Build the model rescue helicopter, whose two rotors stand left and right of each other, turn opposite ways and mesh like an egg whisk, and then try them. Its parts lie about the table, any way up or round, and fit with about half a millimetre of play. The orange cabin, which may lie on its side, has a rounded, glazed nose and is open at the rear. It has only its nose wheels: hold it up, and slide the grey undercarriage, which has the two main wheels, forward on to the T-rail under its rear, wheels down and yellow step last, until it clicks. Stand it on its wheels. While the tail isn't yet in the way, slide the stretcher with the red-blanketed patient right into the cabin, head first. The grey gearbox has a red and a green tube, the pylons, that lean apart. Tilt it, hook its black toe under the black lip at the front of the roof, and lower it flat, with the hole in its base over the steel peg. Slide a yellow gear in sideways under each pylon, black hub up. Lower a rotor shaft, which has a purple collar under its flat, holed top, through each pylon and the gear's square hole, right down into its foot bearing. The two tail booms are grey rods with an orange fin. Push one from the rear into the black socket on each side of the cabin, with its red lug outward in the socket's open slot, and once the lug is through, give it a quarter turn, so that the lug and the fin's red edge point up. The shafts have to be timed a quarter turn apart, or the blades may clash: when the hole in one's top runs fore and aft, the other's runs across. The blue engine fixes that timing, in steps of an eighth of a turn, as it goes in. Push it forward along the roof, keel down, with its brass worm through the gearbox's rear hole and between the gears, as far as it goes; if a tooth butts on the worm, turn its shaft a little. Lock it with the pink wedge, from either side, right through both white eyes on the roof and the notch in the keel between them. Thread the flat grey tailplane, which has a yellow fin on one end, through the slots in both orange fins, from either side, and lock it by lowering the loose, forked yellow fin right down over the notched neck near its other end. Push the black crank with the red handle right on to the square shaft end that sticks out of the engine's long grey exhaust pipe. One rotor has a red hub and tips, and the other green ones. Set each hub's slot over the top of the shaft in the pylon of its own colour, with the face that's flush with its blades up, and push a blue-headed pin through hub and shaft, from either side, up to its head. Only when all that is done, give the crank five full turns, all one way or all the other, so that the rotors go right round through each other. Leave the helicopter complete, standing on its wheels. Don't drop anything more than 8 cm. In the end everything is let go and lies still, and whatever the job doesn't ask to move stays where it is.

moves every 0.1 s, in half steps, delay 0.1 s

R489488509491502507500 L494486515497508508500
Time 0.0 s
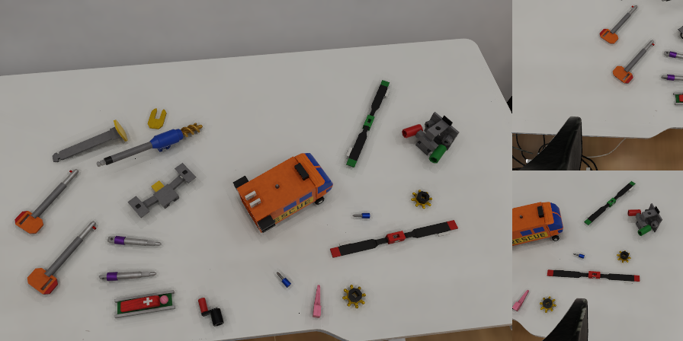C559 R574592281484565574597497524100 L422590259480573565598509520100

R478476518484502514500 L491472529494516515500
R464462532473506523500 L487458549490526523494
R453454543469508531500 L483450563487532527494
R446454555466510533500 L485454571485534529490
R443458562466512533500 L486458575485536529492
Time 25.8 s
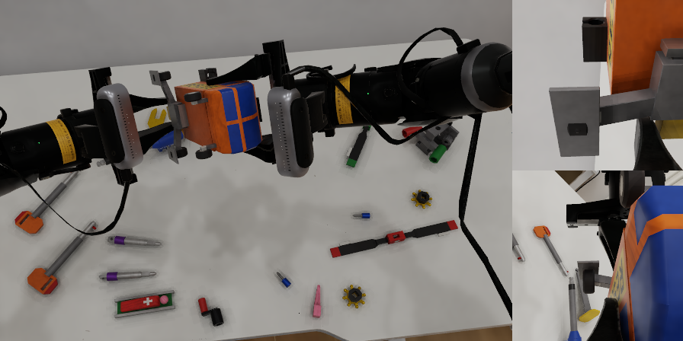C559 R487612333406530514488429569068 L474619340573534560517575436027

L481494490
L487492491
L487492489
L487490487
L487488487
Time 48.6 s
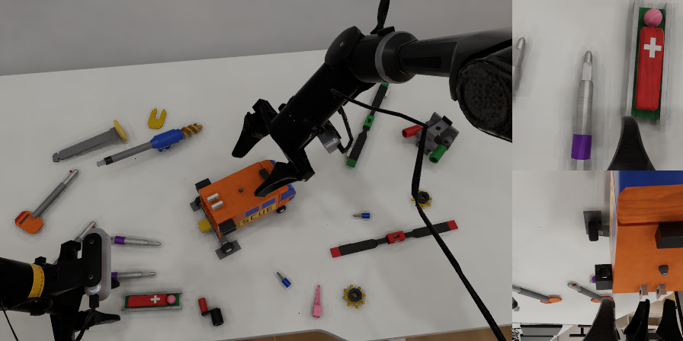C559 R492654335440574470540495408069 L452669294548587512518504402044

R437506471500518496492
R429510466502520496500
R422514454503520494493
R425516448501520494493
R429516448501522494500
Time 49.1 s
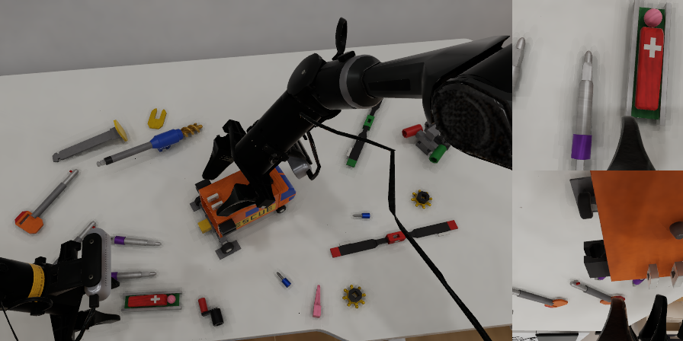C559 R480657327441577476530494405058 L452669294548587512518504402044

R435518447501522492492
R440520443503522492492
R442522442503524492500
R450526438503524490494
R456528435505524490495
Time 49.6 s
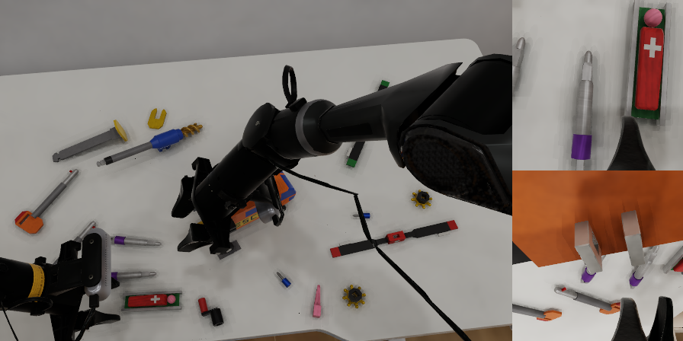C559 R468662313444582485516493402047 L452669294548587512518504402044

R464528438505522490500
R474520459505518492500
R481520470505516494500
R489524475505514494500
R494528477505514492500
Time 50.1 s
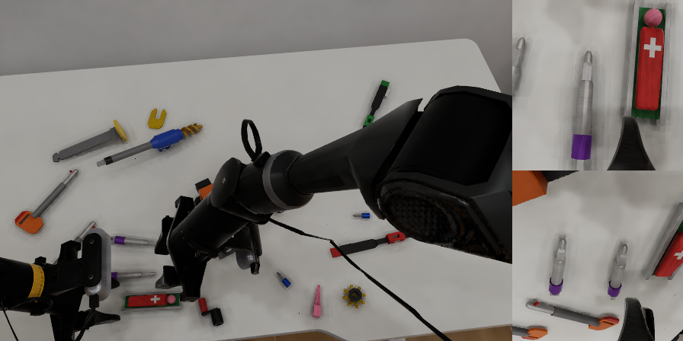C559 R464665304447584491508495400046 L452669294548587512518504402044

R495528475503512492500
R498528480501510494500
R500528482501508494500
R501526486503506494500
R501524486503506494500
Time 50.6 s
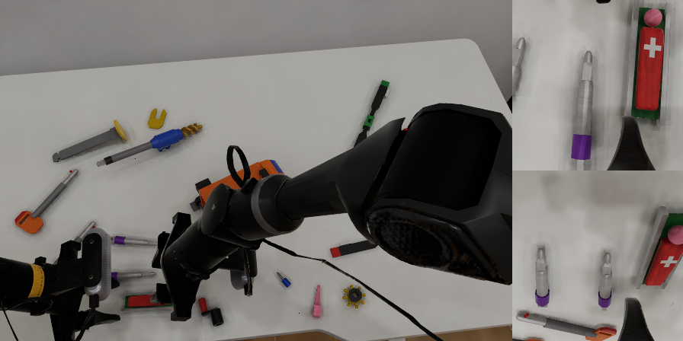C559 R463668300449586494503495400046 L452669294548587512518504402044

R501524486503506494500
R501524486503506494500
R503522490503506494500
R503518494
R504516498
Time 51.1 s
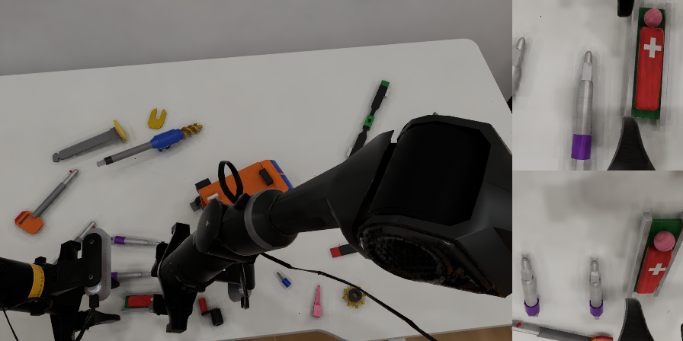C559 R463670297451587496500496400046 L452669294548587512518504402044

R504514500
R504514500
R504514500
R502512500
R500506498
